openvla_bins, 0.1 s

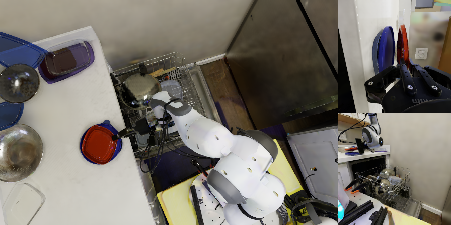R -243 115 1078, -92 38 10, -15 -12 -98, 13. Camera 1160, 0 -19 -98

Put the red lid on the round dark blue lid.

128 128 128 128 128 128 0
